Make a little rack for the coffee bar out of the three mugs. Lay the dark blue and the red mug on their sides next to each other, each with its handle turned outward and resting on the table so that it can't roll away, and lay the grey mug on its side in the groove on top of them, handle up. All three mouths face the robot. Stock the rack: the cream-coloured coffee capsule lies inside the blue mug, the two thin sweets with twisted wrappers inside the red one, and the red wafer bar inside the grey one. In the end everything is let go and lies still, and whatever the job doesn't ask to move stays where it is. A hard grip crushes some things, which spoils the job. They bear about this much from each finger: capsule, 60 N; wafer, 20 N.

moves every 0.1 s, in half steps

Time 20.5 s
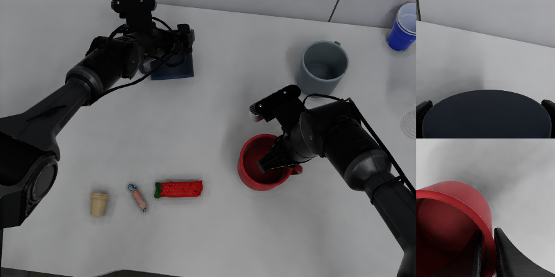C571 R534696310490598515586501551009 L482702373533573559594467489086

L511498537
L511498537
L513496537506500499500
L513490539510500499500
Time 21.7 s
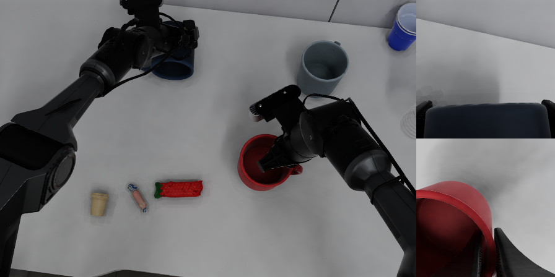C571 R534696310490598515586501551009 L484708378531576557594467492086

L500492498
L500492498
L500492498
L494492501502502502514
L488492502504502501514
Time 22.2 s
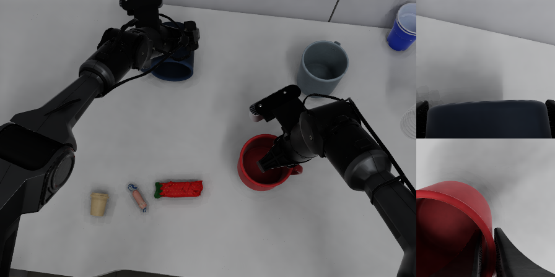C571 R534696310490598515586501551009 L483709378531577556594468492096

L490490503504502499507
L495488507
L495464495
L489444479503498496500
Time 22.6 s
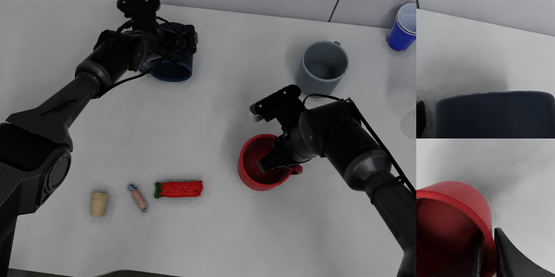C571 R534696310490598515586501551009 L481709375530579554595470491100

L484424470505498495500
L484406474509498495500
L486388472511498492500
L490376469511496492500
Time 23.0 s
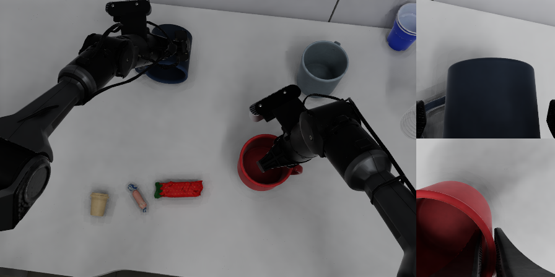C571 R534696310490598515586501551009 L478700367529580553595471491100

L496404482511498492500
L500432500509496493500
L503458510509498493500
L505468509507498493500
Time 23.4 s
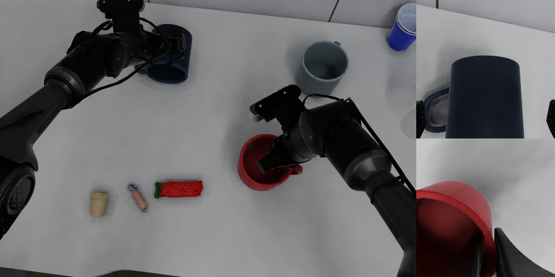C571 R534696310490598515586501551009 L477694364530579553595470491100

L506466511509498495500
L506462515509498493500
L506466513509498493500
L506474513507498495500
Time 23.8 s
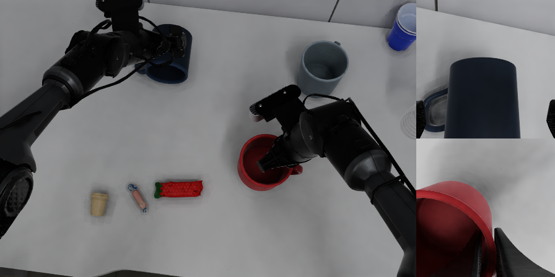C571 R534696310490598515586501551009 L477692365530578554595469491100

L504480512508498497500
L503486510
L501492506
hold
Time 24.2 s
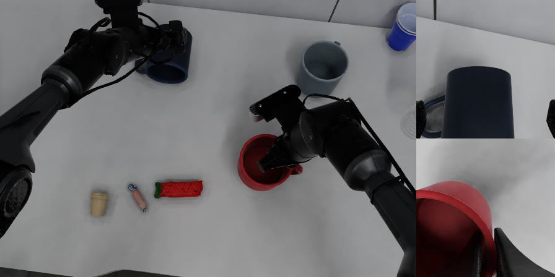C571 R534696310490598515586501551009 L478690366531576557594468491100

hold
hold
R496494515509504507491 L490506471495500505491
R490486528518506514491 L482510442489500508491
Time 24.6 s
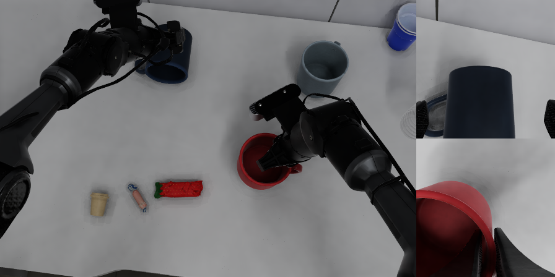C571 R533695311489598518586501551009 L477689364530577556595469491093

R487484536525508519491 L476518423483500508500
R485486536525510521491 L474524413481500511491
R487488538525512521491 L470528407479500513491
R489490536525510519491 L470530409479500513500
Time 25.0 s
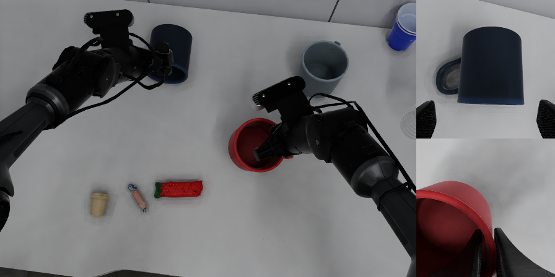C571 R530693317480593532589503546009 L472690352526582551596473494083

R487490538525512519491 L468530407479502513491
R487490542527512519491 L467530405479502513491
R487488542527512519491 L468530407479502513495
R488488546528512516491 L467530405481502513490
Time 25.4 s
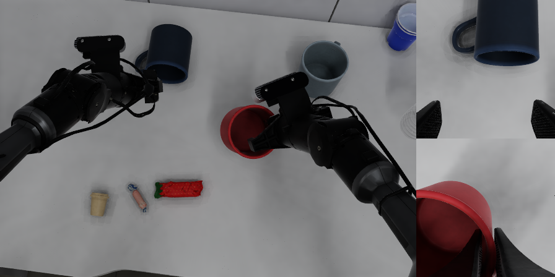C571 R528692324473585546591506542009 L467691339522586545597477495071

R488490548528514516491 L465530404482502515491
R488494548528516514491 L466530408482502515500
R486500548528516512491 L464528408482502515487
R484504548528516510491 L463528404482502515487
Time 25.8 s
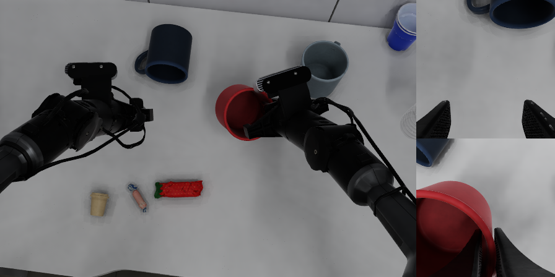C571 R526690331472574561593506536009 L463693326518590540598483495056

R484504546528516512491 L463528406482502515494
R481504553532520512491 L463528404484502514500
R480502559538522509491 L461528404484504516500
R488502546529518506491 L470524425487504512500
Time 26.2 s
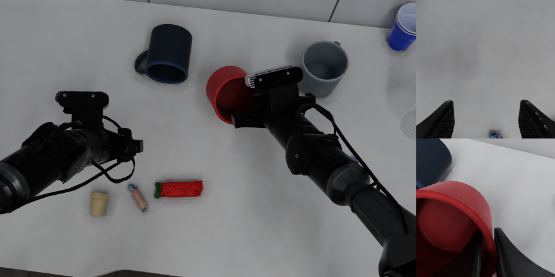C571 R522692339474562574596506528009 L458695313513593535599488494053

R491502552531520504491 L471522431487504512500
R486498562537524503491 L469522430487504512500
R483498571545528502491 L468522426488504514500
R483498571547530502491 L468524428488504514500
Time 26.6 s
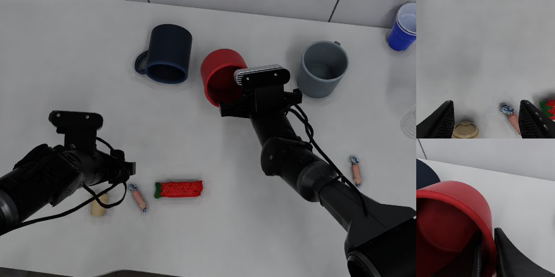C571 R518695348483548586598503518009 L455696304511594532599492492053

R488498564544530500491 L471522435489504511500
R491496558542530500491 L472520441489504511500
R494496549538526501491 L475518447489504511500
R496498543536524501491 L475518451491504511500
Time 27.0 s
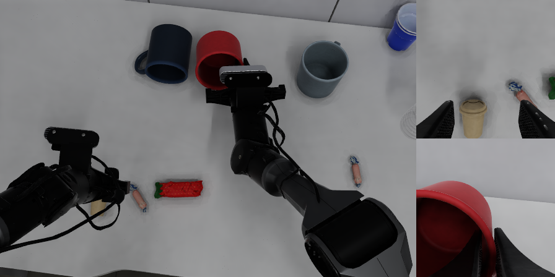C571 R516698357496530595600500504009 L452697297508595530599494490053

R497496535532522500491 L476518453491504509500
R498496531530520500491 L476518455491504509500
R499500520522514499491 L476518455491504509500
R498504512516508500491 L476518455491504511500
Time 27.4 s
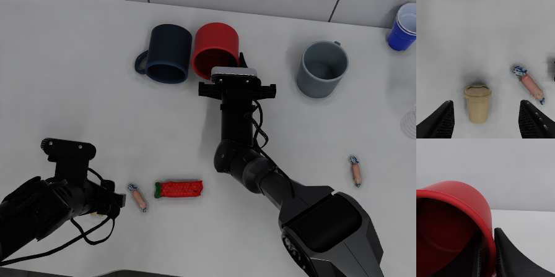C571 R514701361504518598600500496009 L451697292508595530599496488053

R499500506510506499491 L479516464491502509500
R499498506510504499491 L479516466491502509500
R499498504510504499491 L479516466491502509500
R499498506510504501491 L479516464491502509500
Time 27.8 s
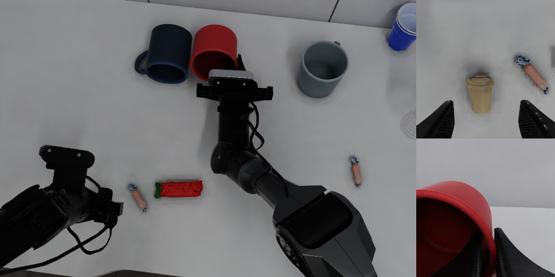C571 R513703362505517598600500495009 L449698289507595529599497486053

R499496504508504501491 L480514470493502509500
R499496504508502501491 L483514476493500509500
R501498504508502501491 L485514480493500507500
R501500504508502499491 L485514482493500507500
